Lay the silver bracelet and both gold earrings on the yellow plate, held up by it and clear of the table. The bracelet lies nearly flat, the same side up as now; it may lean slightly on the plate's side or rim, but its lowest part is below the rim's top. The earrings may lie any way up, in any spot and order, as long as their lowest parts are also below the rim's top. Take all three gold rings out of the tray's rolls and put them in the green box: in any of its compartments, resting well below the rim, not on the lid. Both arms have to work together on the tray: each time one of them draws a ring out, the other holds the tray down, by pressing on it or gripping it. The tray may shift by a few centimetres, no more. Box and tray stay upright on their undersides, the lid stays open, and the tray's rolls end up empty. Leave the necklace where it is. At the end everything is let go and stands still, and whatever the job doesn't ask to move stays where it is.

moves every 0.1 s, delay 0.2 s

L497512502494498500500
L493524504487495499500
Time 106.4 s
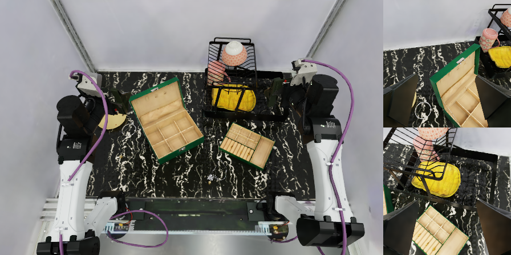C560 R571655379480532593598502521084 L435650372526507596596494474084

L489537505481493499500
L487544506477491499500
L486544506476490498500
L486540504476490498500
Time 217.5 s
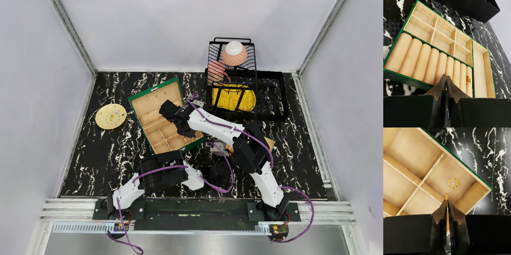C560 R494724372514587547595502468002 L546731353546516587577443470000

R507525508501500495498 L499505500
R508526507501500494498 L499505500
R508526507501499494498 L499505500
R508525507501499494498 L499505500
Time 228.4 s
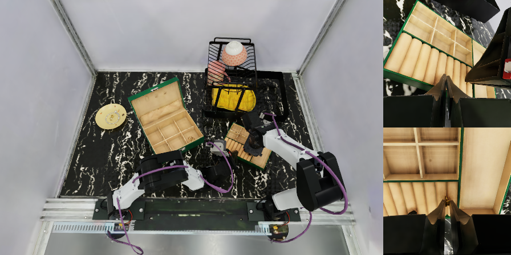C560 R561733352514594529589501454007 L546731353546516587577443470000

R500502500 L499505500
R500494500 L499505500
R500486500 L499505500
R500478500 L499505500
R499469500 L499505500
R499462502 L499505500
R498469503 L499505500
R499481500 L499504500
R501492495 L499505500
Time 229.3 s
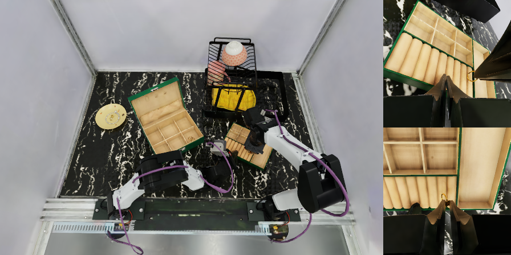C560 R561727353515594529589501454007 L546731353546516587577444470000

R501495496 L499505500
R500495499 L499505500
R499495500 L499505500
R499495500 L499505500
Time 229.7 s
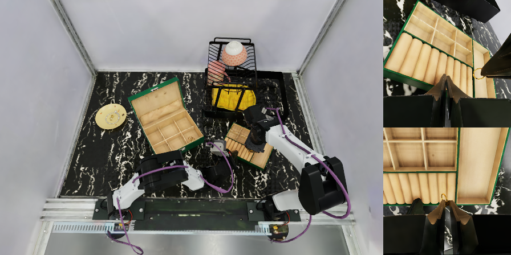C560 R561725352515595529589500454007 L546731353546516587577444470000

R499494500 L499504500
R499494500 L499505500
R499494500 L499505500
R499494501 L499505500
R499494501 L499505500
R499494502 L499505500
R499495502 L499505500
R499495503 L499505500
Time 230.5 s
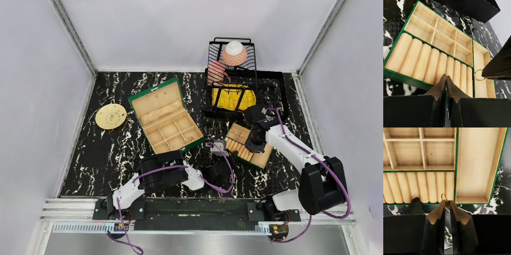C560 R561725352515595528589499454007 L546731353546516587577444470000

R499495503 L499505500
R499496502 L499505500
R499496502 L499505500
R499497501 L499505500
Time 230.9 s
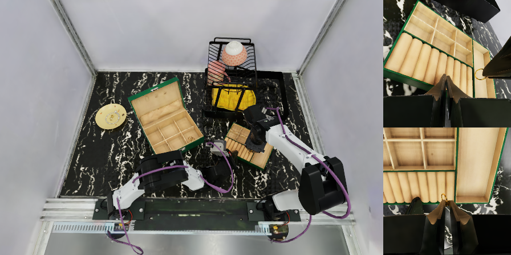C560 R561724352515595528589499454007 L546731353546516587577444470000

R499497501 L499505500
R495486507502499499493 L501501500500500501500
R491474513503499499493 L502497500501500500500
R482465517506498498493 L504495500502500499500
R475465517507498496493 L505492500
R472471512505499493493 L506490501503501498500
R472475510504500492493 L507488502503500497500
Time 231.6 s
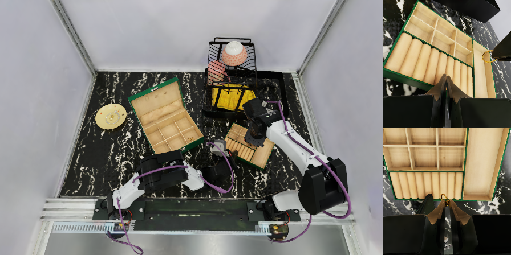C560 R558715357513593534590504456007 L546731353546516587577444469000

R473475511505502491493 L507485502503500496500
R474474512507503491493 L509483502503500494500
R471478511508503491493 L508483502503500494500
R469482511508503491493 L508483502503500493500
